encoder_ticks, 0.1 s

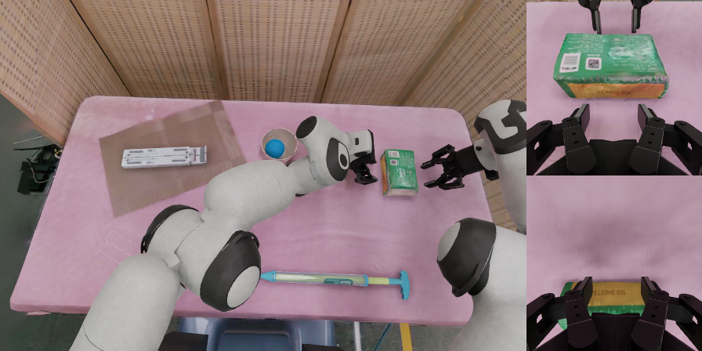R joints -20 55 -15 -72 37 103 -2, 621 -509 42, -5 50 -87, -100 -1 5, 55. L joints -22 69 -25 -64 -39 149 49, 626 -335 37, -1 -75 -66, -100 0 1, 55. Camera 226 -7 869, 39 2 -92, 8 -100 1
1818,2671,1874,1225,2472,3216,2022,55,1799,2834,1763,1325,1603,3739,2605,55

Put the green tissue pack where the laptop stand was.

1823,2667,1892,1184,2499,3263,2007,55,1759,2901,1779,1434,1625,3712,2578,55
